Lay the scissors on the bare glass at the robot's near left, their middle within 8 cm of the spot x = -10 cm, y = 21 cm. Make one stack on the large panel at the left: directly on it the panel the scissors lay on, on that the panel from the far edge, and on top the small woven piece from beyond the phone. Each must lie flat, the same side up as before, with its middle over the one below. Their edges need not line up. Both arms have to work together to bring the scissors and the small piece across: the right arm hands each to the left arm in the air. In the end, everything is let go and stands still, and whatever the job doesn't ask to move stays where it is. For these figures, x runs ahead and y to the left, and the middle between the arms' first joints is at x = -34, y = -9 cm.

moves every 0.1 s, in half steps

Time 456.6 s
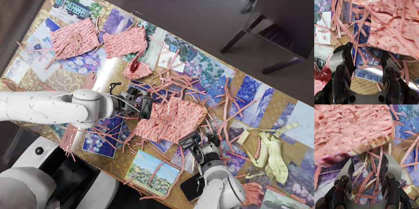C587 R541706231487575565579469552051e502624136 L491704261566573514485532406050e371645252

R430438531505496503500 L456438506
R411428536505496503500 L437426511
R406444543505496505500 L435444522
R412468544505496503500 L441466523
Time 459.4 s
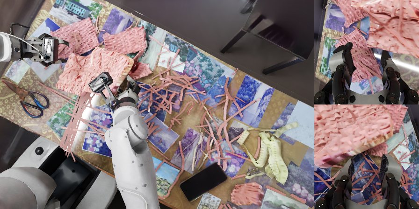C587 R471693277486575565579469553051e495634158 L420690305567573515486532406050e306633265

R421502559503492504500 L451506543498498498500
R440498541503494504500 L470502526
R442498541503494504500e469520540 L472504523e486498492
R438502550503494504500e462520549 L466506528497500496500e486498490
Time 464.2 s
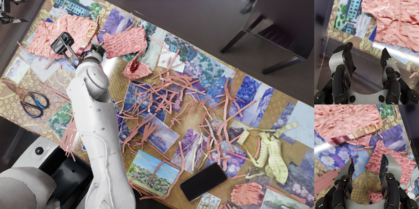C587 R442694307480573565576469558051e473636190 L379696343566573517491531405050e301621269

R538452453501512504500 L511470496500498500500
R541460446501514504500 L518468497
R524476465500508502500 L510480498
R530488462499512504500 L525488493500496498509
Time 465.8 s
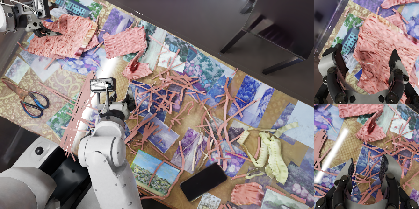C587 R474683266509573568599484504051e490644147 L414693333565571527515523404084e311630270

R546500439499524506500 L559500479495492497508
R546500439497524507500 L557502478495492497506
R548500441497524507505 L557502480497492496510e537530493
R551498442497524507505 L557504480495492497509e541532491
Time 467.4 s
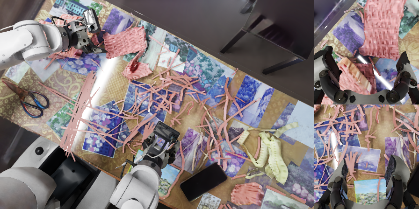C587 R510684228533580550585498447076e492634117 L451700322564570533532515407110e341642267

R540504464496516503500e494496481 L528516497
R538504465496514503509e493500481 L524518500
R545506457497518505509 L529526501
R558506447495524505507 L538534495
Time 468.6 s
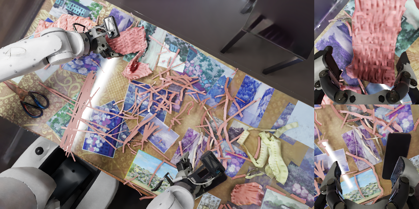C587 R536686204541586531560500420102e490630109 L464710321563570533532515407110e358642264

R537502467497514505500
R539506469498514502507
R548512461499518504507e492514501
R560514451497524505505e492518503
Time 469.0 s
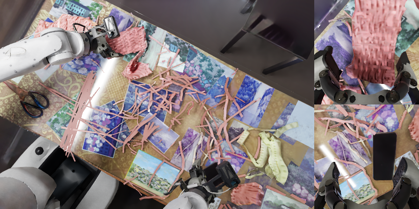C587 R546687197543587524550500413108e490630108 L464710321563570533532515407110e358642264

R535510471499516504500
R536514475499514504500
R549518469499518506500
R558524461499522506500
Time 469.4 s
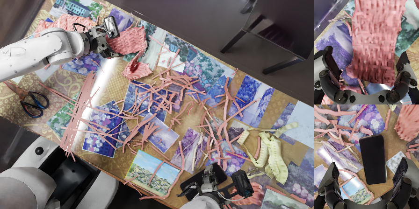C587 R554690191542589519540500408109e490632110 L464710321563570533532515407110e358642264

R535516478501512504500
R535520480501512504505
R546526475501516506505e499526527
R559532467499520506500e500528536
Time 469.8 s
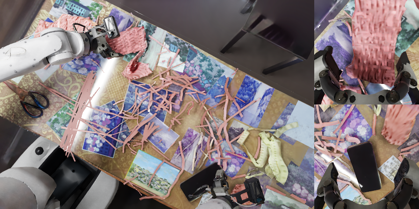C587 R564696184541590513529501404113e490635113 L464710321563570533532515407110e358642264

R536520483501512506500
R536520483501512506500
R547528477501516506500
R556536472501520506500
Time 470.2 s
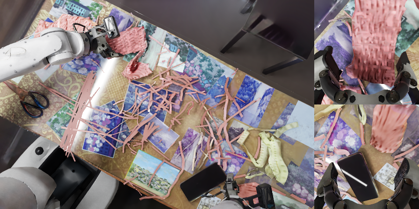C587 R573701179539592509519502402113e491637120 L464710321563570533532515407110e358642264

R536522485501512504500
R532520486501510504500
R536520485501512504500
R537522481501512504500
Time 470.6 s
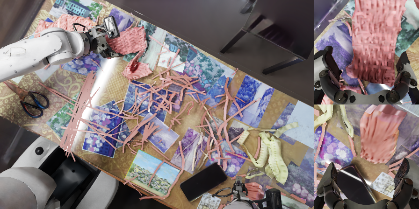C587 R580706175537593506510502401113e493638126 L463710321563570533532515407110e358642264

R530518488500510502500
R525514490500508502500
R512506498
R512504498500504502500
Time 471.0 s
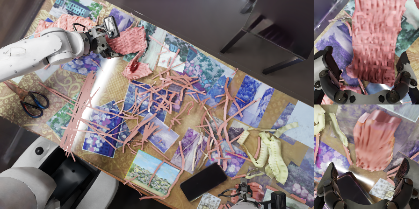C587 R584709173536593504506503400113e494638131 L463710321563570533532515407110e358642264

R513506496
R513506496500504500500
R511506496500504500500
R512506498500504502500
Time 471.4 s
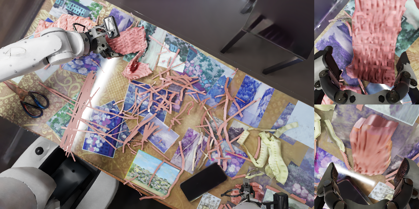C587 R586710172535594503503502400113e495637134 L463710321563570533532515407110e358642264

R512506498
R510504498502504500500
R504502499
hold
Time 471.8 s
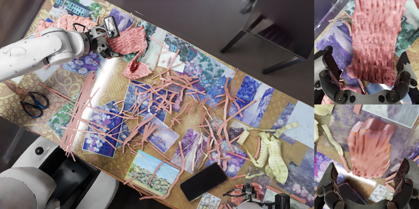C587 R588711171535594503501502400113e496636137 L463710321563570533532515407110e358642264

hold
hold
R500504500 L500506498
R498510498 L497510496500498500500
R497514496 L499514494
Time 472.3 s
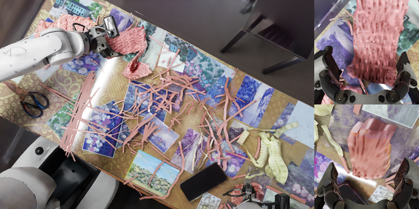C587 R588712171535594503501503400113e496637137 L463711322563570534533515407110e358642264

R495516497 L500516490
R495516497500502502500 L498516490500498500500
R495516497 L496516491
R497514496 L500512490
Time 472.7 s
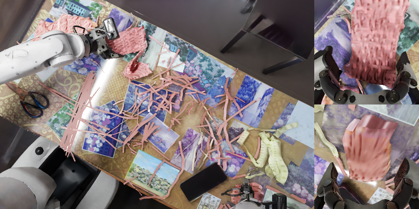C587 R587715170534594502500503400113e495637138 L463712321563569535535515407110e358643263

R498512498 L501508492
R497514496 L499506494
R495514497500502500500 L499506494
R495514495 L499504496
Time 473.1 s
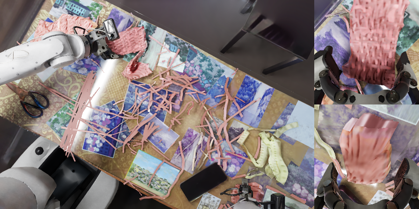C587 R587717170535594502499503400113e495638138 L463713321563570535535515407110e358643262

R495510497 L499504496
R498508498 L501502496
R498508500
R498508500
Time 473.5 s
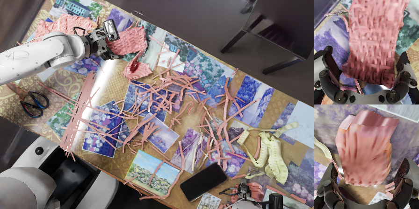C587 R586719169535594502499503400113e495638138 L463713320563570535535515407110e358643262

R500506502
R500506502
R500506502
R500506500
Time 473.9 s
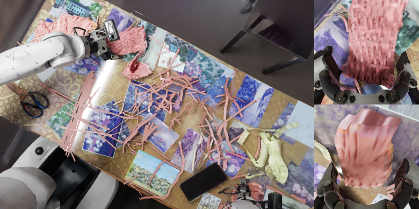C587 R586720170535594502499503400113e495639139 L463713320563570535534515407110e358643262

R500506500
R500506500
R500500500
R500500500
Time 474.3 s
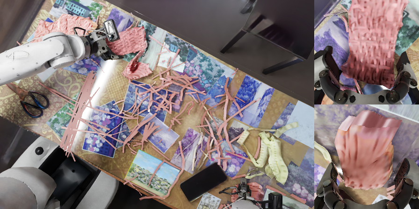C587 R587720170535594503499503400114e495638139 L463713320563570535534515407110e358643262

hold
hold
R500500500500500500495 L500504500
R498500500500500500495 L500508500
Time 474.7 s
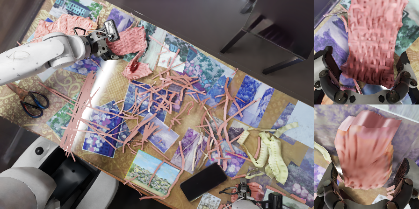C587 R587720170535594502499503400112e495638140 L463714320563570535534515407110e358643262

R498498500500500500493 L498506500500500500496
R498498498500500500493
R498498498500500500493 L496498501500500500493
R498498498500500500493 L496498501500500500493
